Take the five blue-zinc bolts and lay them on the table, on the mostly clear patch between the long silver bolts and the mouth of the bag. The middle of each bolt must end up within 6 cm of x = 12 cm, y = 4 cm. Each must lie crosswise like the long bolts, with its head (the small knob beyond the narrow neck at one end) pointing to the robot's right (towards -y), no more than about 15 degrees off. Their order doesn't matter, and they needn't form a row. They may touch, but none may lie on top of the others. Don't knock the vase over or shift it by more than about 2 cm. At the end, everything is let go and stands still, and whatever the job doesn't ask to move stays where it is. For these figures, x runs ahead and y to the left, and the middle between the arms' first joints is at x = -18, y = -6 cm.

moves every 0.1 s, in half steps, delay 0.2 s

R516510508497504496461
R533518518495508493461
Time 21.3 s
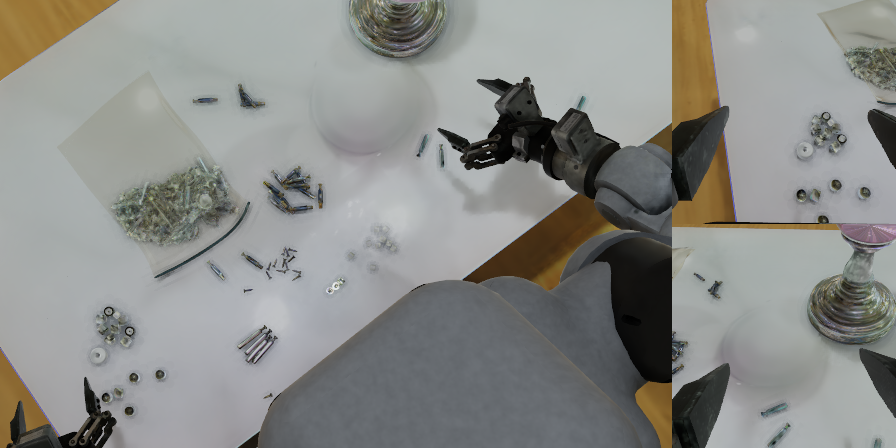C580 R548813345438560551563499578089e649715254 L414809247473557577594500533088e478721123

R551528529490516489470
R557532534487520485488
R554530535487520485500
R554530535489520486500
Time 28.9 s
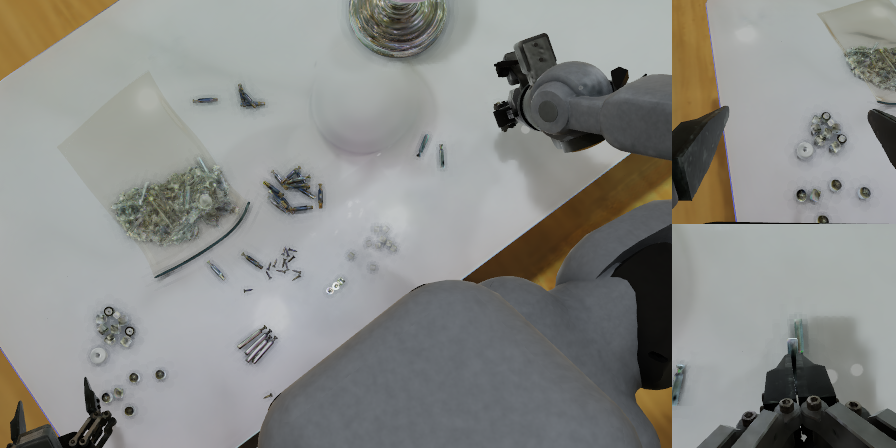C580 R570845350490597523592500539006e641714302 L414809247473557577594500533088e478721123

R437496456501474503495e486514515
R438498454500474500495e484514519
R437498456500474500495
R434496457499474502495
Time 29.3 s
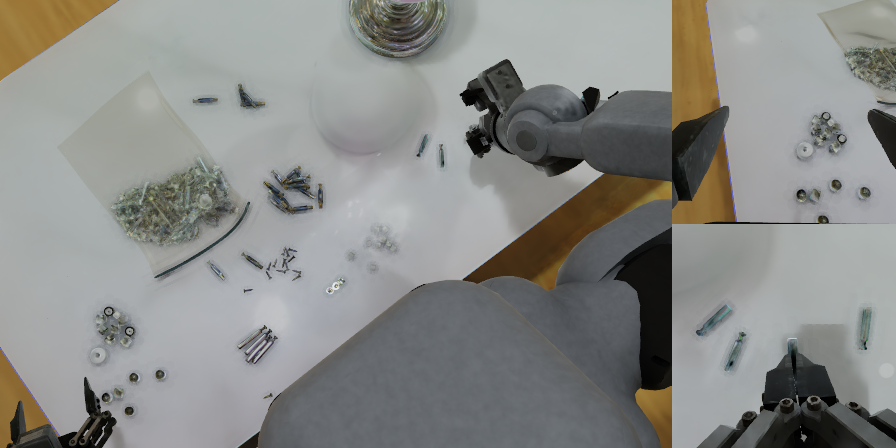C580 R558845341486597521584500555006e639717303 L414809247473557577594500533088e478721123

R438498454499474502495
R437498456499476502495
R436498454499476502495e473520525
R435498455499474502495e469518532
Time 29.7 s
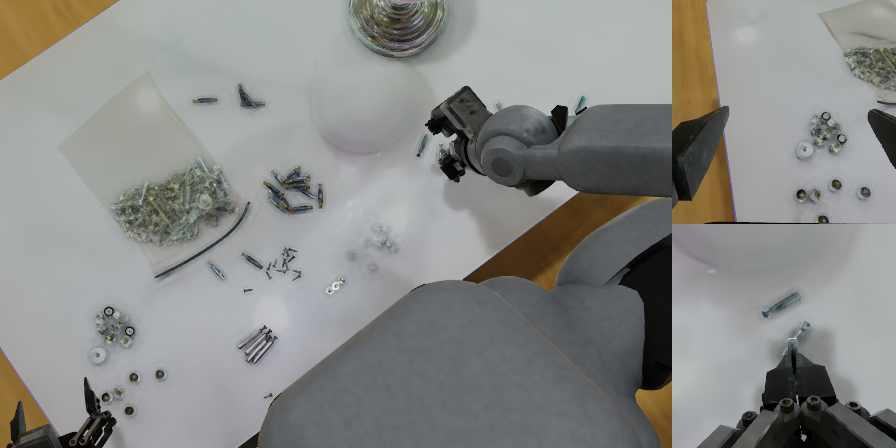C580 R547845332483597518572499569006e636722304 L414809247473557577594500533088e478721123

R438498459502472501495
R436498458499474502495
R434498453497476501495e465526523
R433496455499476502495e461522530
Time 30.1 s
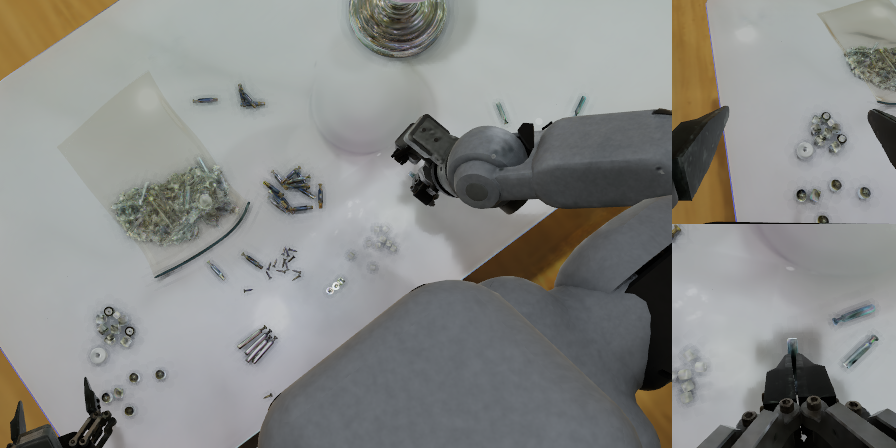C580 R535845323480597515558499581006e630727308 L414809247473557577594500533088e478721123

R436496458501474503495
R438498457499474502495
R437498452497474501495e440508556
R438498457500472500495
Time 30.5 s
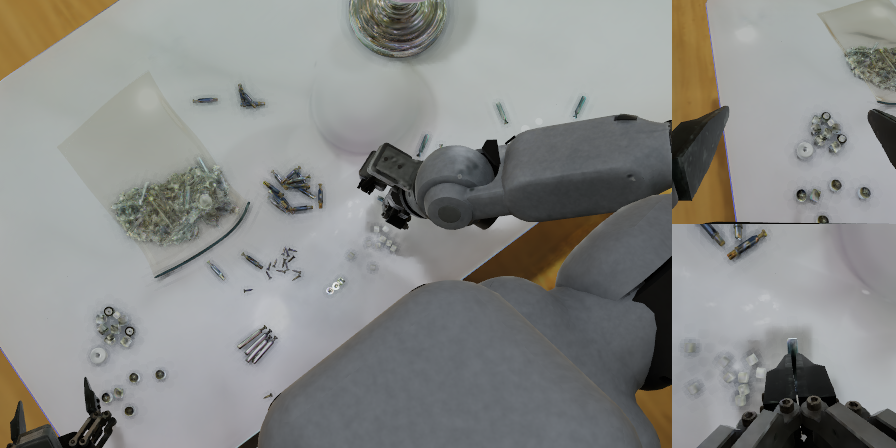C580 R523845314477597511543500590006e623732312 L414809247473557577594500533088e478721123

R439500464502472501495
R440500462502474501495
R441500461502474501495
R440500462503474499495e411496555
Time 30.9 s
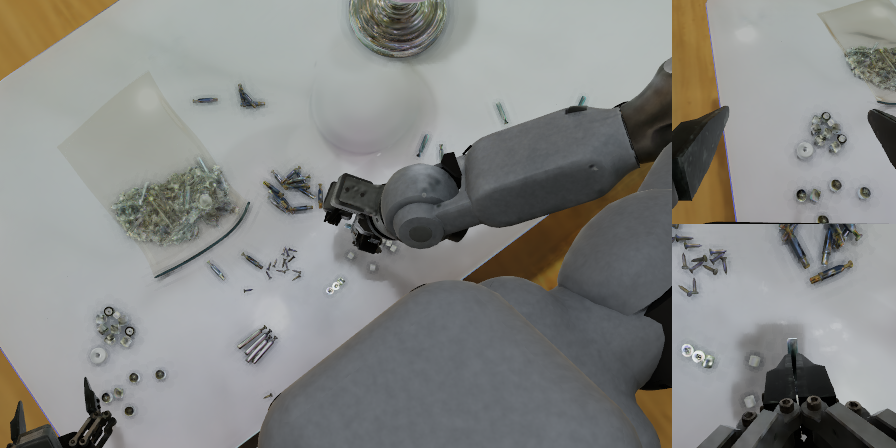C580 R511844304475597506526501597006e610734322 L414809247473557577594500533088e478721123

R442500463501474498495e405492554
R439498466502472501495
R439500464502474501495
R440500458500474500495e399488534
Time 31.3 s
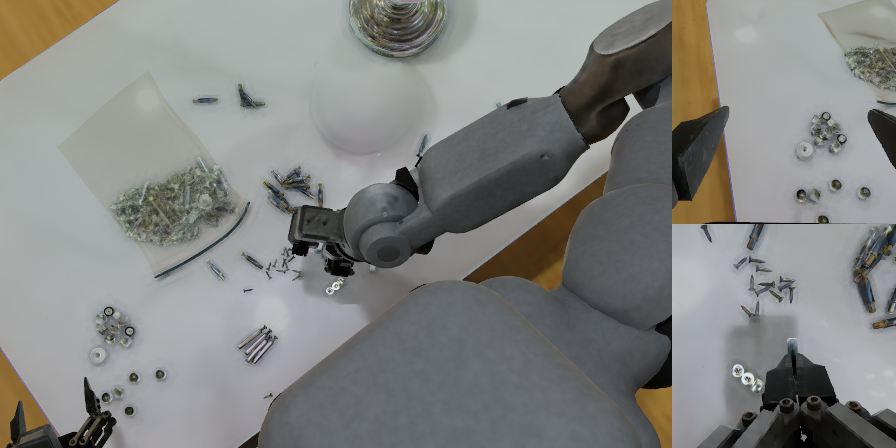C580 R499844295475597501508501600006e594734331 L414809247473557577594500533088e478721123

R439500460500472500495e394482531
R439500464502472501495
R440504462502474501495
R442504459500474500495e395480510
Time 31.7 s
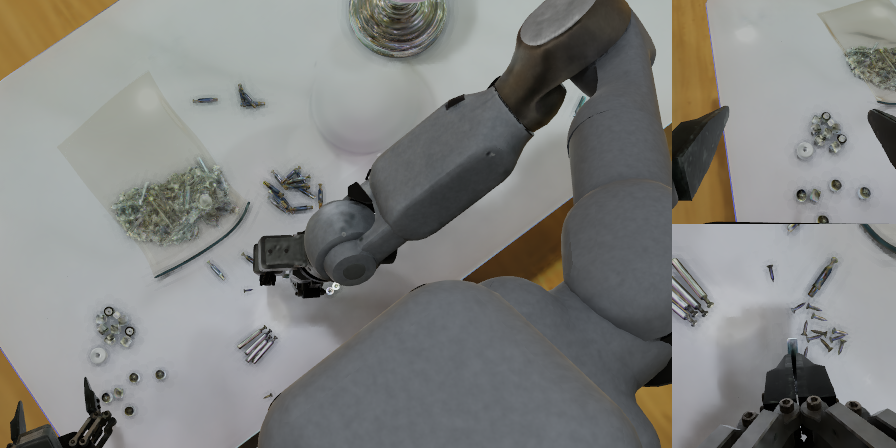C580 R488844286475597496489501599006e575732337 L414809247473557577594500533088e478721123

R442506463500474500495e393476506
R440508467502474501495
R443514466503474499495
R448516466503476499495e405480485
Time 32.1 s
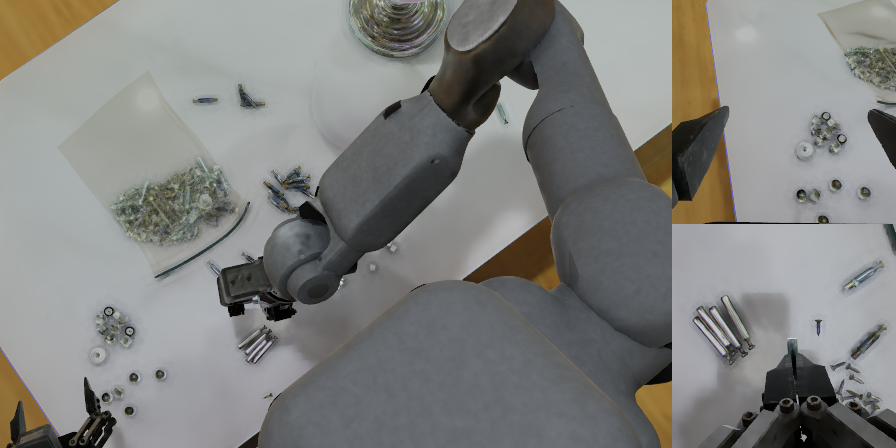C580 R476845277475597491472501596006e555729338 L414809247473557577594500533088e478721123

R466510484502486501495e426470493
R476512491502484501495
R478518490501478498495
R481510493501484498495e443468490
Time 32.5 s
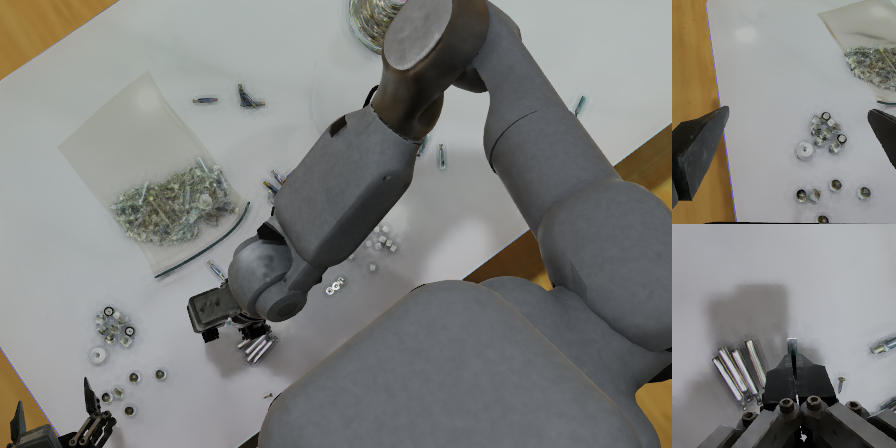C580 R468848270477597489458501591006e539726336 L414809247473557577594500533088e478721123

R485512499502486501495e444464491
R487518500502480501495
R492516503503484499495
R493514505503492499495
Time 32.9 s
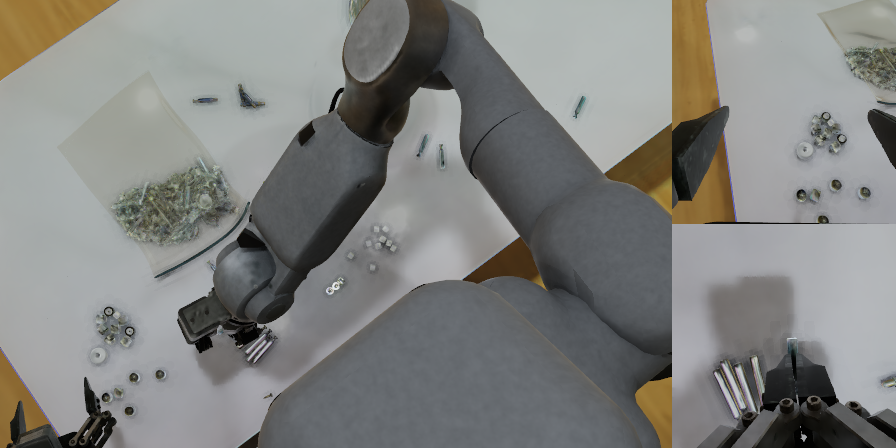C580 R465850267478597485447501585005e530722334 L414809247473557577594500533088e478721123

R495514502500494500495
R497516501
R502510501e485494495
R503510499e486496493
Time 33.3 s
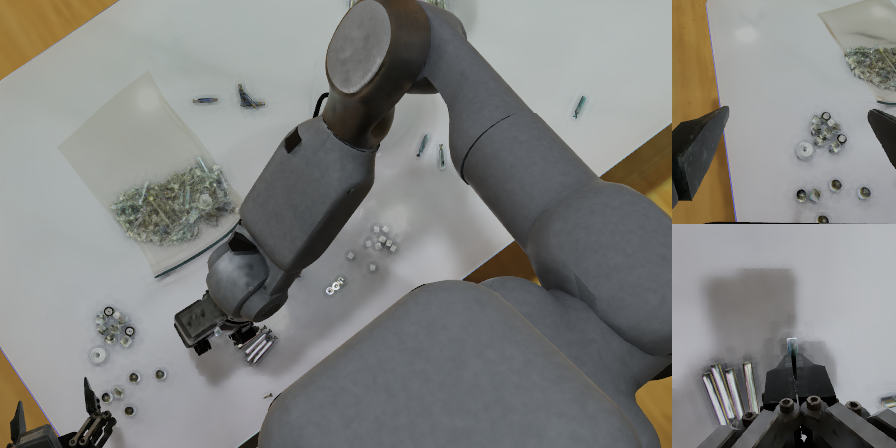C580 R463853268479597485442500581005e525721332 L414809247473557577594500533088e478721123

R498512504
R497512505
R500508500500498500514
R501506498498498499512
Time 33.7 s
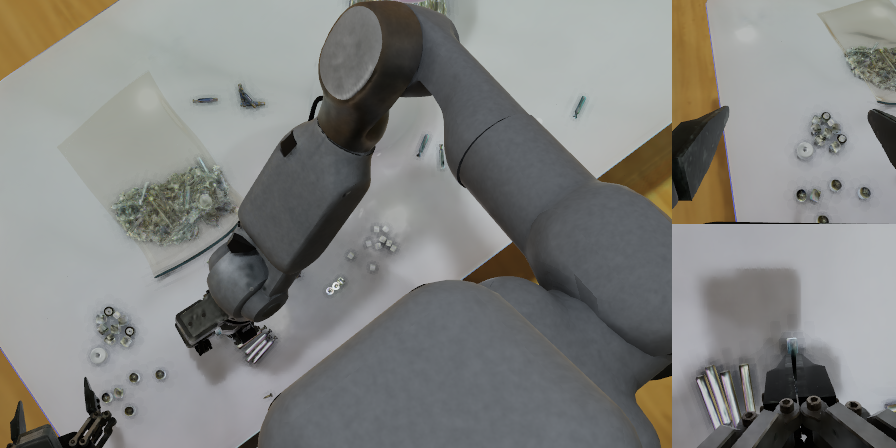C580 R463855268479597485442500581005e524720331 L414809247473557577594500533088e478721123

R503504499498500499510
hold
hold
hold
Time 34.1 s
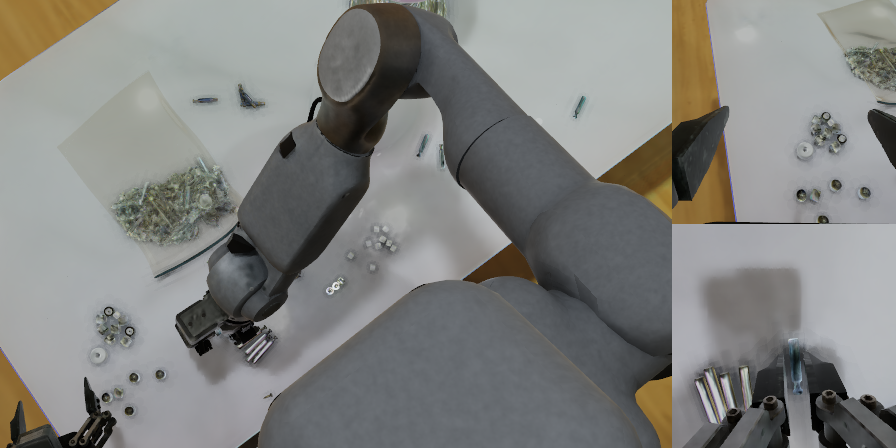C580 R463856267479597484441500581015e524720331 L414809247473557577594500533088e478721123

R505482504
R508462506501502498500
R524454520502514501516
R537456529501524503515
R559470535498528499511
